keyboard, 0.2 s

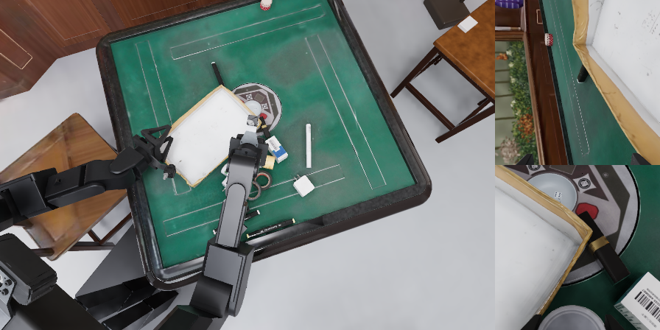R 4 823 299, 14 72 68, 98 0 -20, 30. L -237 800 306, 57 32 76, -11 94 -31, 48. Camera 926, -1 97 26, 100 1 0

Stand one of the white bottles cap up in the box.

R> d1 r5 w1 x5 L> x1
